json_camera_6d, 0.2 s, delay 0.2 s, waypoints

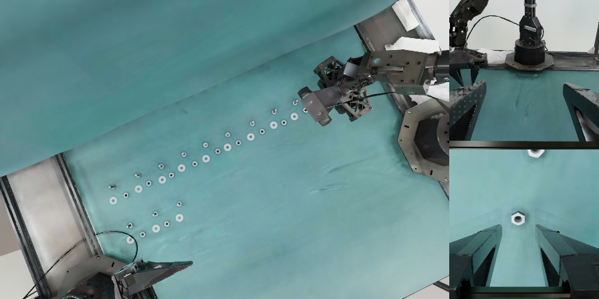R 274 -132 743, 0 11 99, -57 -82 9, 27. L -45 209 434, 89 -45 2, 45 89 -10, 62. Camera 760, 0 -11 -99
{"right": {"position": [0.274, -0.132, 0.743], "rotation": [-0.825, 0.563, -0.056, -0.565, -0.820, 0.090], "gripper": 0.027}, "left": {"position": [-0.045, 0.209, 0.434], "rotation": [-0.030, -0.097, -0.995, 0.448, 0.888, -0.100], "gripper": 0.062}}

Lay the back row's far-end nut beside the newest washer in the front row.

{"right": {"position": [0.274, -0.130, 0.763], "rotation": [-0.823, 0.566, -0.054, -0.568, -0.818, 0.085], "gripper": 0.027}, "left": {"position": [-0.045, 0.209, 0.433], "rotation": [-0.031, -0.095, -0.995, 0.448, 0.889, -0.099], "gripper": 0.062}}
